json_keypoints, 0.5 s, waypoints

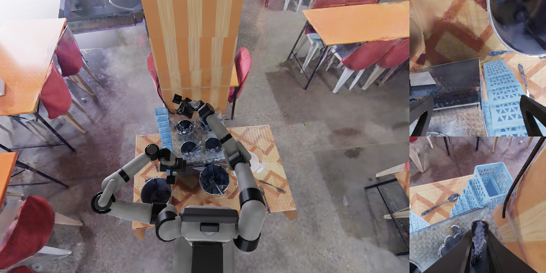R 599 181 405, 16 71 -69, 99 -14 7, 14. L 307 188 268, 1 1 -100, -2 100 1, 89. Camera -121 23 1398, 50 0 -87, 4 -100 2
{"right": {"points": [580.0, 95.9, 487.4, 581.9, 183.5, 403.7, 615.6, 178.6, 406.2]}, "left": {"points": [306.2, 187.6, 388.1, 306.1, 242.9, 268.4, 308.2, 133.8, 267.7]}}

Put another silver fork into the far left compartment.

{"right": {"points": [581.2, 86.0, 434.9, 587.8, 172.3, 350.7, 614.2, 168.3, 353.0]}}
